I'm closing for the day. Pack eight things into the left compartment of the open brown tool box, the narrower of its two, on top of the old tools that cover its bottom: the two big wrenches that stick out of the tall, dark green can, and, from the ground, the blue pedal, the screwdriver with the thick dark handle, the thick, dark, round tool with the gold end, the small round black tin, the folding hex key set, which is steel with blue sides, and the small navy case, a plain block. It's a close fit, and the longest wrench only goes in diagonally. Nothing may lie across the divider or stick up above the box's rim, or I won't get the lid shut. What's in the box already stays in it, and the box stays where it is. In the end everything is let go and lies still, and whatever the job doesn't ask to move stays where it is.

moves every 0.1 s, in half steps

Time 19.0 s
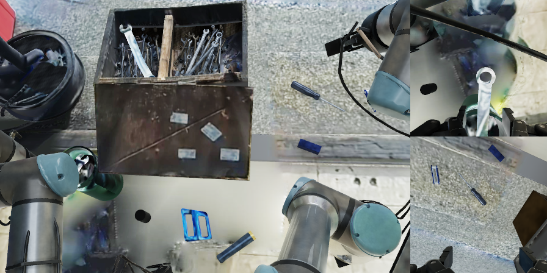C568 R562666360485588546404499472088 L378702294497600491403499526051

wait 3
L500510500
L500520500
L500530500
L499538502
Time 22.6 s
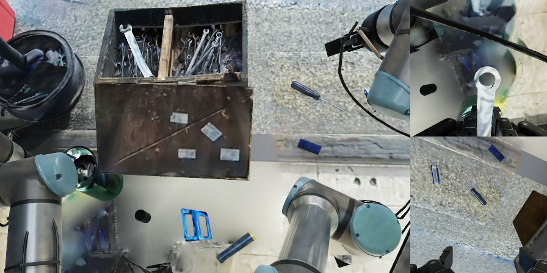C568 R562666360485588546404499472088 L378702294497600491403499525022

hold
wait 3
L503496511502498501490
L510482540506490502490
L522462580512480503490
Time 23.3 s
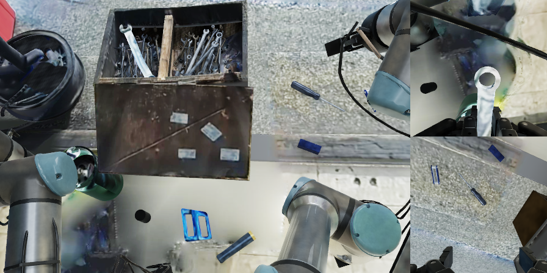C568 R562666360485588546404499472088 L378701295497600492403499524022

L537442626517468505490
L555422664524456504490
L575410690528450503490
L591404701531446500490
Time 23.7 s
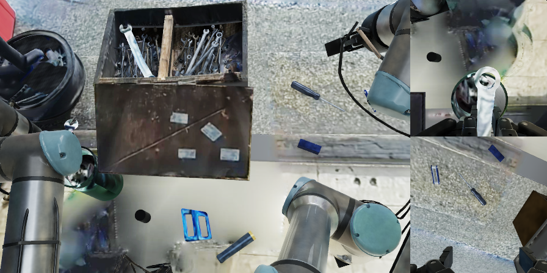C568 R562666360485588546404499472088 L384692313495600500400495507022

L599406694532446498490
L595418671528452497490
L579436631522464496490
L553458587513476497490
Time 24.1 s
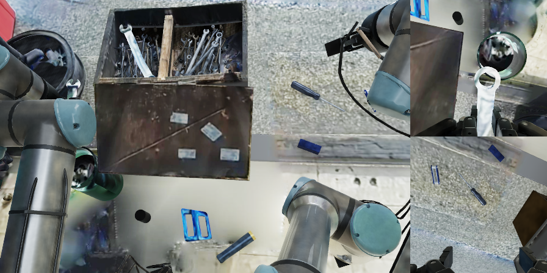C568 R562666360485588546404499472088 L395682334495599511401496487022

L532476550509486498490
L516488527504492499490
L507496514
L502500507
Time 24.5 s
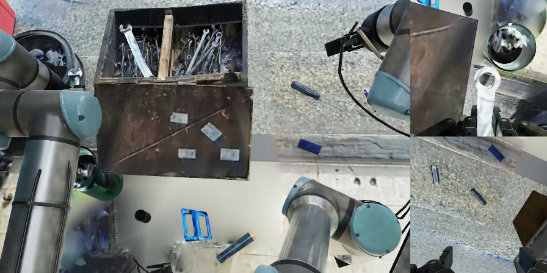C568 R562666360485588546404499472088 L398680338495599513402497482022

L501500504
hold
L511498528502498501490
L543492592504488501490
